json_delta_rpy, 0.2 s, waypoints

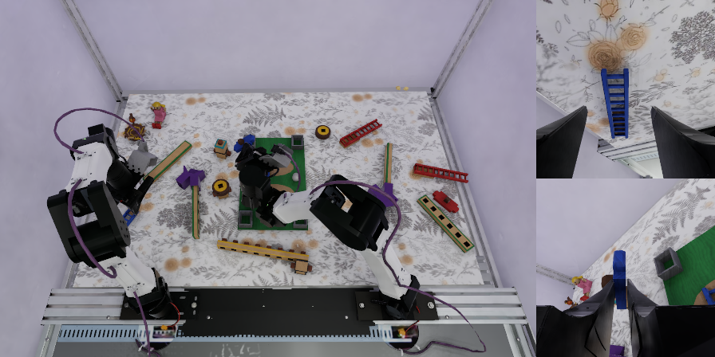R 413 80 141, 100 -4 0, -3 -68 -74, 11. L 262 423 72, 6 -4 -100, -48 -88 1, 65. Camera -169 11 944, 51 1 -86, 1 -100 -1

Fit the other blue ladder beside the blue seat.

{"right": {"grip": 0.00}, "left": {"position": {"x": 5.5, "y": 1.4, "z": 1.9}, "rotation": {"roll": 2.5, "pitch": 2.4, "yaw": 1.5}, "grip": 0.72}}
